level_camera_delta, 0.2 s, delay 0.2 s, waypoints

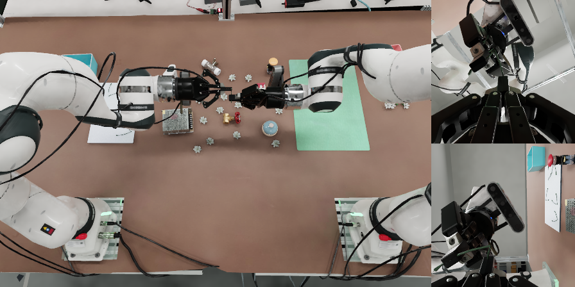R 35 782 434, -100 0 1, 0 100 -5, 2. L 20 742 446, 100 0 -1, 1 -52 86, 3. Camera 1032, -3 94 33, 100 3 0

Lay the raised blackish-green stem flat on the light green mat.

R500500500500501500498 L487501501500500499519
